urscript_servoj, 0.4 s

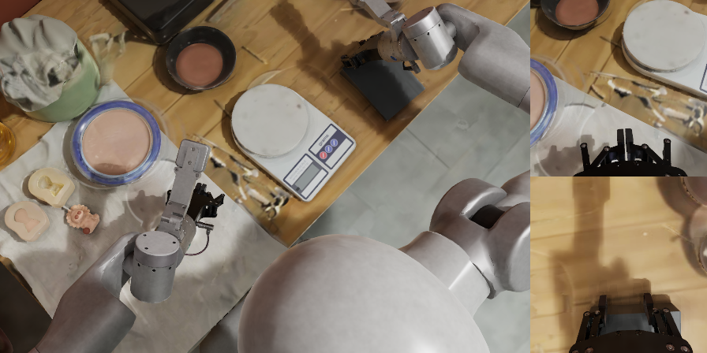R joints -42 67 25 -109 83 48 -17, 366 -456 34, 48 -3 -88, -4 -100 1, 43. L joints -76 40 100 -121 -93 35 31, 352 -30 98, 35 -52 -78, -84 -54 -2, 2. Camera 110 40 1067, 18 -17 -97, -69 -73 0
servoj([-0.7332, 1.1722, 0.4295, -1.8995, 1.4531, 0.8299, -0.3044]) # right
rq_move(98) # right
servoj([-1.3183, 0.6989, 1.7432, -2.1195, -1.6298, 0.6131, 0.5431]) # left
rq_move(249) # left

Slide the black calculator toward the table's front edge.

servoj([-1.0089, 1.0113, 0.6672, -2.0381, 1.2526, 0.8578, -0.1326]) # right
rq_move(96) # right
rq_move(245) # left
